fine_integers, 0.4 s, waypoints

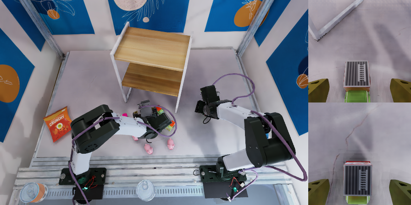R 312 -289 32, 45 -17 -88, -34 -94 1, 65. L 308 41 35, 84 22 -49, 25 -97 -1, 64. Camera -110 -11 850, 50 0 -87, -2 -100 -1
31153,-28916,3246,29172,-5021,7425,6479,30799,4144,3535,-25859,-3202,-15013,6394

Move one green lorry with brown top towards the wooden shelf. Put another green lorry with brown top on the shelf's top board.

31689,-28901,1783,29065,-5287,7519,6395,31211,4486,1814,-26014,-3183,-14812,6354
